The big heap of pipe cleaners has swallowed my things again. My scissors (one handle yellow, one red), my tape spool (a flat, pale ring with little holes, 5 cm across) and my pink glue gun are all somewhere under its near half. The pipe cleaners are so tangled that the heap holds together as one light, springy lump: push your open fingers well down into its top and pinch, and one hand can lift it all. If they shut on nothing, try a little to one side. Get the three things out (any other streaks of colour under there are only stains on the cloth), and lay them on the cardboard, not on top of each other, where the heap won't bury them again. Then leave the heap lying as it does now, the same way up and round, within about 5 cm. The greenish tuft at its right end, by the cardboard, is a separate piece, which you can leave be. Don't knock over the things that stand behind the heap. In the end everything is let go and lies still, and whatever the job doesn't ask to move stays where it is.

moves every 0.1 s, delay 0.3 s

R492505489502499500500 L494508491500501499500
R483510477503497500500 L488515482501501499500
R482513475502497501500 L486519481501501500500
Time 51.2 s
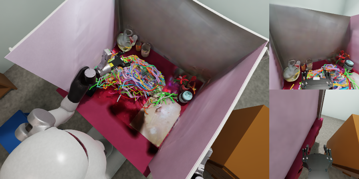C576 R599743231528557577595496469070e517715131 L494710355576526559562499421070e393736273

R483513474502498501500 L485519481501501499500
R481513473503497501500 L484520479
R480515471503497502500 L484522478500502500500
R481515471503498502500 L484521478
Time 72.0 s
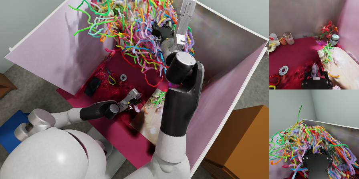C576 R528628350489540591597525501030e528636219 L512755301562562548562500421036e398738263

L523490472501509499490e515495514
L525492473501509499490e517494517
L526496478501508500490
L529500478500508500490
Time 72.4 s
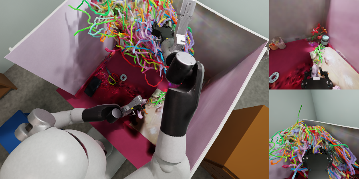C576 R528628350489540591597525501030e528636219 L521750289569560540551499414036e403738265

L530504479500507500490
L530508483500506501490e525489514
L531513487499505502490e526487515
L530514493501504502490
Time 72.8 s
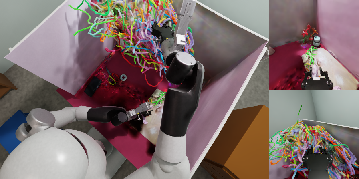C576 R528628350489540591597525501030e528636219 L532750280573560532541500409036e411735270

L530516491500504502490
L530517492499504502490
L529518494499503502490
L528518494500503502490e528483506
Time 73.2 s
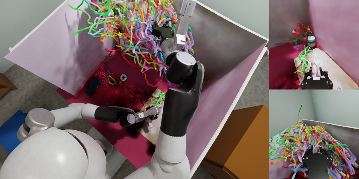C576 R528628350489540591597525501030e528636219 L544756275573562527534500406036e421731273

L520524494500503502490e520486506
L512528499
L504528499
L501523498
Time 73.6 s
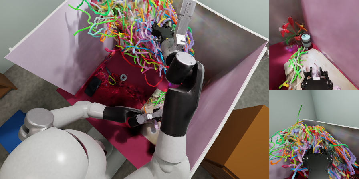C576 R528628350489540591597525501030e528636219 L555765272573565522529499404036e430726274

L501512498500500500514
L500505498500500501514e502498503
L499501498500500501512e502497503
hold
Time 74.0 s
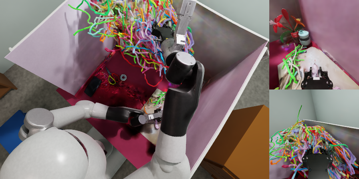C576 R528628350489540591597525501030e528636219 L557775273573565522529500404036e433725274

hold
hold
hold
L500493500
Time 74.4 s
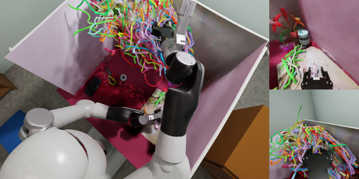C576 R528628350489540591597525501029e528636219 L557775272572565522529500404048e433724275

L500484500
L501472501
L501467501
L502478501
L502492500e501496507
Le500497506
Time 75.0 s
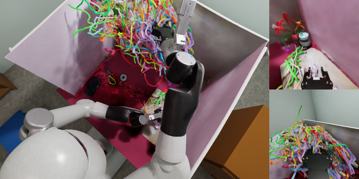C576 R528628350489540591597525501029e528636219 L557768272572566522529501404048e433724276

L500499502
hold
hold
hold
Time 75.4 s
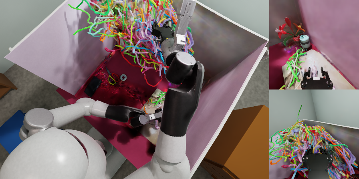C576 R528628350489540591597525501029e528636219 L557764272572566522529500404048e434723277

hold
L491489503500500498500
L481478506501500496500
L470472512503499495500
L464469514503497495500
L466474514502496496500
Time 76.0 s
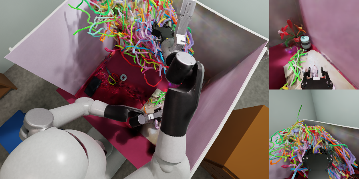C576 R528628350489540591597525501029e528636219 L555761273574564522529500404048e431723279

L471480513501497497500e475504511
L472486514501496498500e476503509
L472487517502494498500
L472490516501493498500
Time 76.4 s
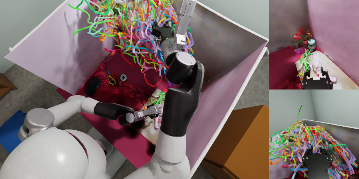C576 R528628350489540591597525501029e528636219 L542749278577558528533502405048e418727283

L472492517500493498500
L471495519500492498505
L471498521500490499505
L472501521500489499500e479510486
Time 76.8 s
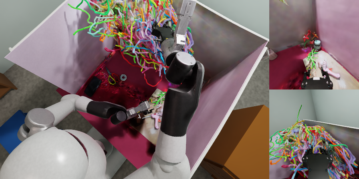C576 R528628350489540591597525501029e528636219 L530743285576555536541503409048e409729285

L473502520499489499500e480511482
L472507520498488500500
L473507522499488500500
L474509522499487500500
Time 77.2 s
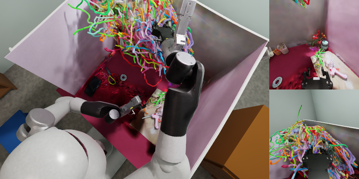C576 R528628350489540591597525501029e528636219 L519742294571553547554502416053e400731283

L474511523499487501500e488510474
L475512522498487501500e491511469
L476514519496486500500
L476513521497486500505
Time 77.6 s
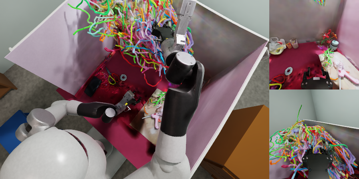C576 R528628350489540591597525501029e528636219 L507745303561553559569501427053e394734277

L476513522498486501505e498507473
L476513522498486501500e501508467
L477516518497486500500
L476514521498486500500
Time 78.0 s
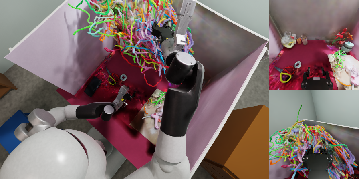C576 R528628350489540591597525501029e528636219 L497749313548555568582500442055e391737268

L476513522498486501500e506503478
L476512522498486501500e509503475
L477515519496486500500
L476513521498486500500
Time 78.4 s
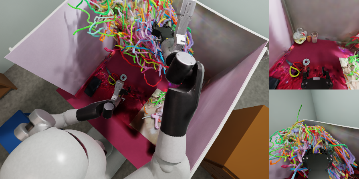C576 R528628350489540591597525501029e528636219 L487754323533557576592499460057e391739260

L476512521498486500500
L476512522498486500500e513501488
L477511522498486500500e515500488
L477514520497487500505
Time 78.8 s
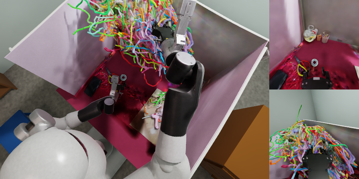C576 R528628350489540591597525501029e528636219 L477759331517559579598499480057e395740253

L476512522498487501505
L486506513499492500500
L490505510499494500500
L487507513499492500500
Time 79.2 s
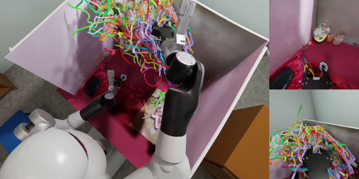C576 R528628350489540591597525501029e528636219 L466764341501561579600499500060e399740251

L486507514499492500500
L493504507499496500500e508499497
L495503506499496500500e507499497
L494505505499496499500
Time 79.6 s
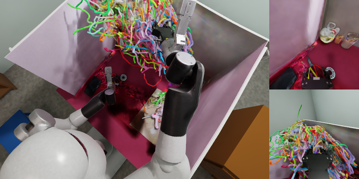C576 R528628350489540591597525501029e528636219 L461767346492562578599500511061e401739252

L493504507500496499500
L494503505500497500500
L495502505500497500500
L495502505499497500500
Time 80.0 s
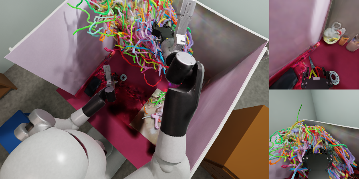C576 R528628350489540591597525501029e528636219 L458769349487562577599500517061e404739252

L495502505499497500500
L496502505
L498502502
hold
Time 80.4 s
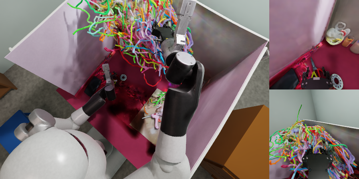C576 R528628350489540591597525501029e528636219 L455770351484563576598500521061e404739253

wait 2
L499502503500499500500
L497503506500498500500
L498502506
L498502505500498500500
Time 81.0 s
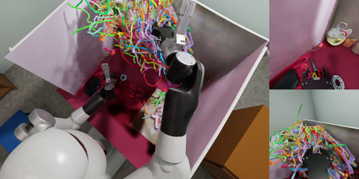C576 R528628350489540591597525501029e528636219 L454770352483563576598500522061e405739254

L498503505
L498503505
L498504504
L498505504500499500500
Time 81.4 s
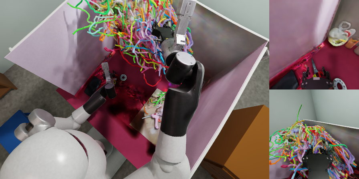C576 R528628350489540591597525501029e528636219 L453772354481563575597500524061e405739255

L498505504
L499505503
L499506503500499500500
L499506502
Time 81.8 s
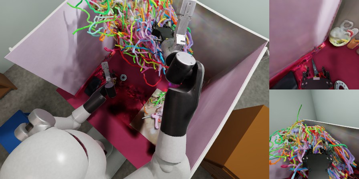C576 R528628350489540591597525501029e528636219 L453774356481563575597500525061e406739256

L500505501500499500505
L500506501500499500505
L500505501
L500506500
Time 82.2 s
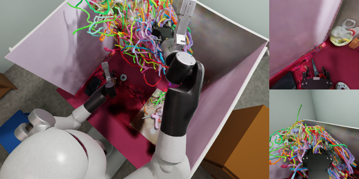C576 R528628350489540591597525501029e528636219 L452776356480563575596500526062e406739257

L500506500
L500506500
L500506500
L500500500
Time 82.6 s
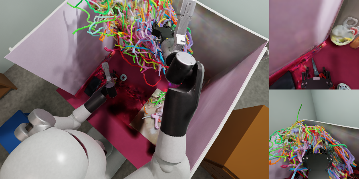C576 R528628350489540591597525501029e528636219 L452779357479563575596500527066e406739257

L500500500500500500500
hold
hold
L500500500500500500460
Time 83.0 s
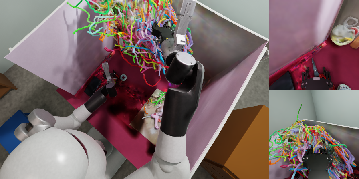C576 R528628350489540591597525501029e528636219 L452779357479563575596499527066e406739257

L500500500500500500460
L500492499500500500460
L500484499500500500464
L501474500500500500476
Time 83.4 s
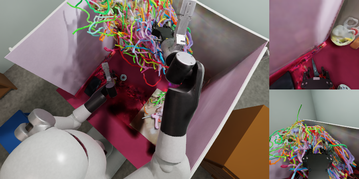C576 R528628350489540591597525501029e528636219 L452779357479563575596499527045e406739257

L501468500500500500492
L503478501
L502493500
hold
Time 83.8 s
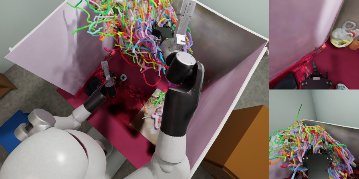C576 R528628350489540591597525501029e528636219 L451771357479563575596501527000e406739257

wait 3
L501502499499501500540
L501503498499501500540
L501505498500500500540
L501507497500500500535
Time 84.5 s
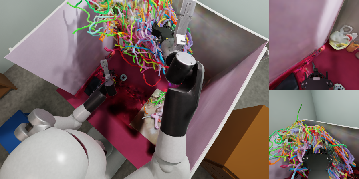C576 R528628350489540591597525501029e528636219 L452768357479563575596500527005e407738257

L501505498500501501523
L501504498500500500511
L501505498
L502506497
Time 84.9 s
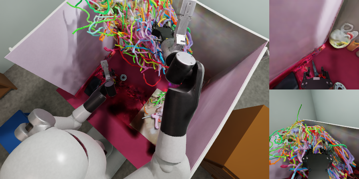C576 R528628350489540591597525501029e528636219 L452770356479563575596500527057e407739257

L502506497
L502506497
L501503498
hold
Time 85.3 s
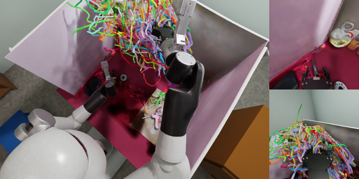C576 R528628350489540591597525501029e528636219 L452772355479563575596500527063e407739256

hold
hold
L501502502
L500505504
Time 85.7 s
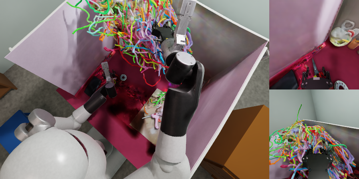C576 R528628350489540591597525501029e528636219 L452773355479563574596500527063e406739256

L499503504
L498503504
L498505505
L498504504
L498503504
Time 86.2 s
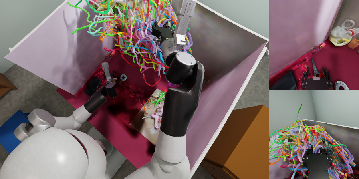C576 R528628350489540591597525501029e528636219 L453775355480564574596500526063e406739256

L498505504
L498504503
L498504502
L499505503
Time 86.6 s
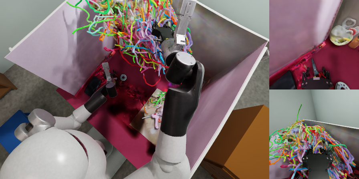C576 R528628350489540591597525501029e528636219 L453777356480564574596500526063e406739256

L498504502
L499505502
L499508501
L500500500
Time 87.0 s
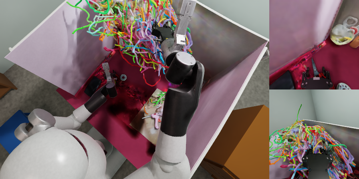C576 R528628350489540591597525501029e528636219 L453779357480563575596500527063e406739257

L500500500500500500500
hold
hold
L500501500500500500460
